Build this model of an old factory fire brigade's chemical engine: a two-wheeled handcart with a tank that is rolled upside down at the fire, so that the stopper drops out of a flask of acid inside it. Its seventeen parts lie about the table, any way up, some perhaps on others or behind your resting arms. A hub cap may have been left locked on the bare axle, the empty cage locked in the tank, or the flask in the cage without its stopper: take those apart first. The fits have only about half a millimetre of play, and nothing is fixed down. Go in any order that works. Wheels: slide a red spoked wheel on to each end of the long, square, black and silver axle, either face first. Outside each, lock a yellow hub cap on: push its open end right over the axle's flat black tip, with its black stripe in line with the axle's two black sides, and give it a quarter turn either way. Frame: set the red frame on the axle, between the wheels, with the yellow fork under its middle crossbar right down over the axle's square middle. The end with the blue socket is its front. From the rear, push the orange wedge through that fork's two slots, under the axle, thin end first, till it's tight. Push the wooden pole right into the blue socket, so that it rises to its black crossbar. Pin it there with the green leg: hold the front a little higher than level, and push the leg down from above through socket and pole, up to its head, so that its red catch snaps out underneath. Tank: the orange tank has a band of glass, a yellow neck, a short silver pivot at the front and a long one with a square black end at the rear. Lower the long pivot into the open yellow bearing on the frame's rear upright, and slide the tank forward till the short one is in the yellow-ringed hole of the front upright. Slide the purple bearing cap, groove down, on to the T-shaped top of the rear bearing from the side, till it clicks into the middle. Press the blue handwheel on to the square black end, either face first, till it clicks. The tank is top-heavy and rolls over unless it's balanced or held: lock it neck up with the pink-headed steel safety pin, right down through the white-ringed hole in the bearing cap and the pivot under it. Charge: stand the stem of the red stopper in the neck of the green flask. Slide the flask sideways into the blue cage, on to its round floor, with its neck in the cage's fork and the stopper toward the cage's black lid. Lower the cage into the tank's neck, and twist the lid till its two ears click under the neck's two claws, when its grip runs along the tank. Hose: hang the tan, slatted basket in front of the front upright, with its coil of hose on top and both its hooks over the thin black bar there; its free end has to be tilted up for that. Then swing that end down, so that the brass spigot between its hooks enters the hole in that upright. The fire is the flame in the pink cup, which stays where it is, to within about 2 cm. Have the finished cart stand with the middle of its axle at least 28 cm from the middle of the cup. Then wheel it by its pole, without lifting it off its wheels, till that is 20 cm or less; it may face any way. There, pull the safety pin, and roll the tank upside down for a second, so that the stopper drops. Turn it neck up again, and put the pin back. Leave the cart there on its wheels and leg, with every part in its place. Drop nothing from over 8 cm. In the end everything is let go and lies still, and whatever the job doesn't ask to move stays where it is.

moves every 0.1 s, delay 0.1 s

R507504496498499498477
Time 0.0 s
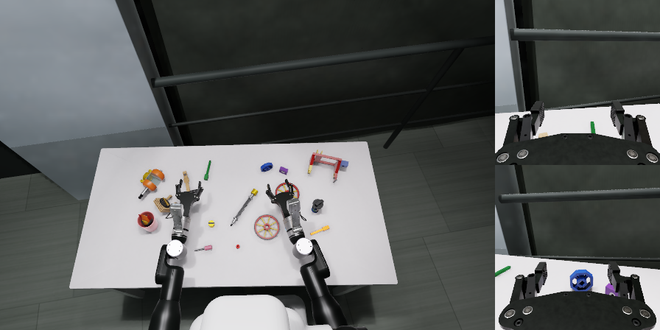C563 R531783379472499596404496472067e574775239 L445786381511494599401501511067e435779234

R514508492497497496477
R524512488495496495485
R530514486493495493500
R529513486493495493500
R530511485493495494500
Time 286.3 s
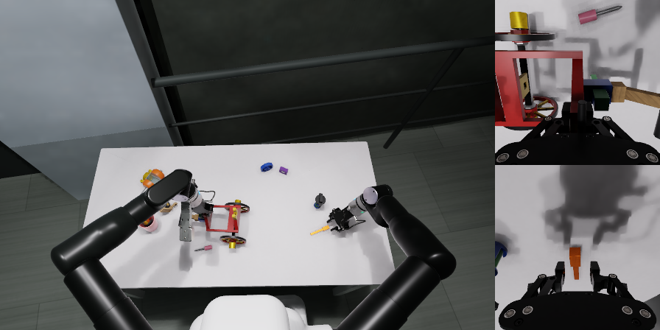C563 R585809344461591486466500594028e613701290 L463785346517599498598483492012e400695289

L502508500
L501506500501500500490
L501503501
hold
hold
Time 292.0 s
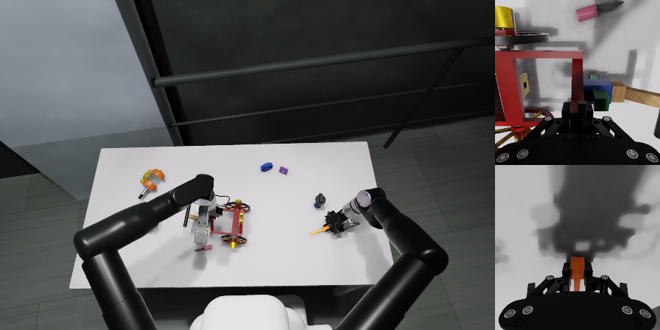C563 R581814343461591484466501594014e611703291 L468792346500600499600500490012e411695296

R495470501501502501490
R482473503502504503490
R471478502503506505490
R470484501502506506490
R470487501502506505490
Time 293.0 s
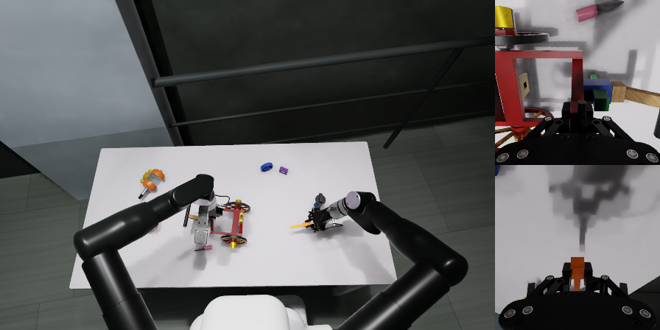C563 R558800343449586497485495599013e616697285 L468792346500600499600500490012e411695296

R461499498500507504490
R475500497500504502490
R476502497499503501490
R469504500499506501490
R461505498498506502490
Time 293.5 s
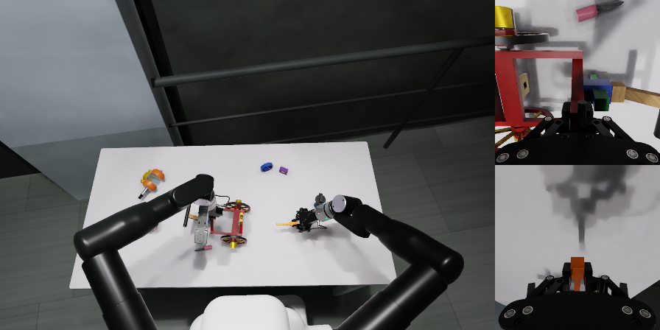C563 R543801343446584503497495600013e614699288 L468792346500600499600500490012e411695296

R474504496499503501490
R476506497499502500490
R470509499498504499490
R463511497497504500490
R475508497498502500490
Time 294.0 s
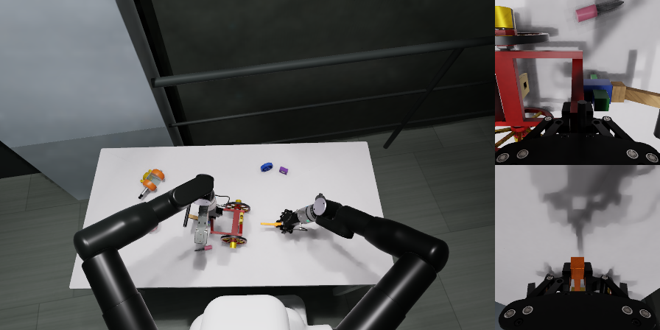C563 R528804343446584505506498600013e609701294 L468792346500600499600500490012e411695296

R480507498499502499490
R480506500
R478505498499501500490
R482505499
R486504500499501500490
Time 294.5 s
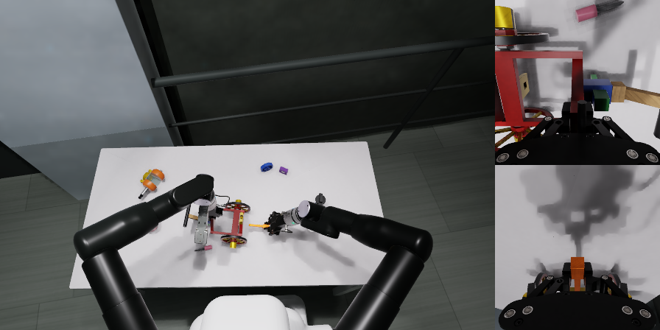C563 R518807342447585505509500600013e603703299 L468792346500600499600500490012e411695296

R490504500
R492502501
R493501501
R492500502
R492500501
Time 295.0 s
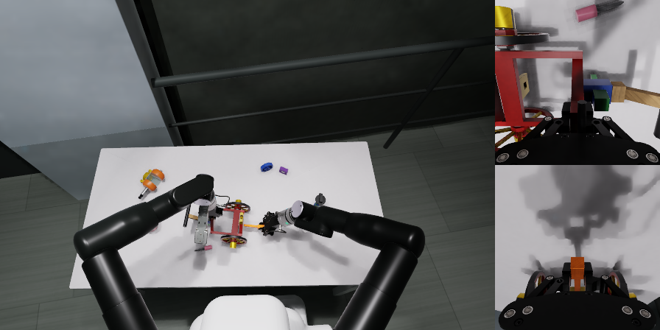C563 R514808342448585504509500600013e600705301 L468792346500600499600500490012e411695296

R492500501
R495501501
hold
hold
hold
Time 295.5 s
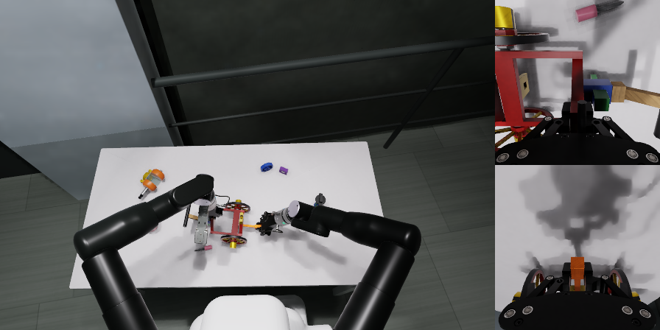C563 R512809342448585505509500600013e599705302 L468792346500600499600500490012e411695296

hold
R499499501500501498490
R498498501
R495497501
R496498501
R497499501
R498500501
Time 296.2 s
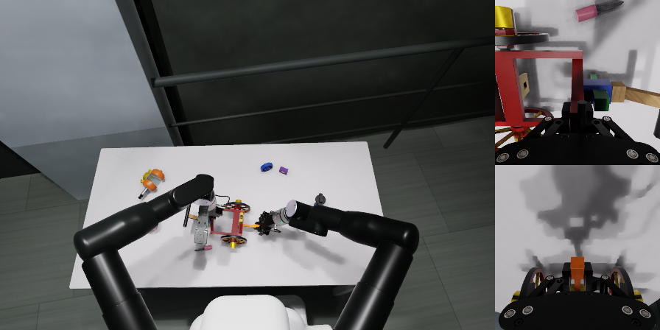C563 R510808342449586505510500600013e598705303 L468792346500600499600500490012e411695296

R498500501
R497500501
R497500501
R497500501
R496500501
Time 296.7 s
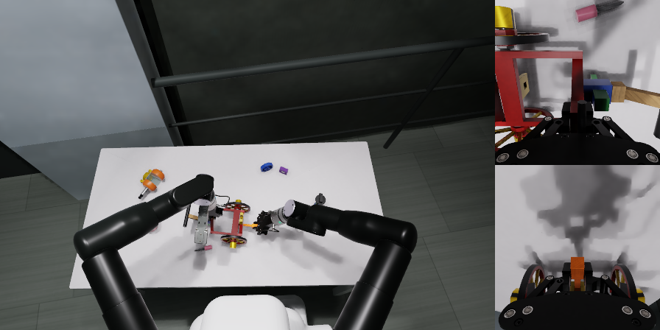C563 R509808343449586505510500600013e597705303 L468792346500600499600500490012e411695296

R494500501
R494500501
R494501501
R494501501
R495500501
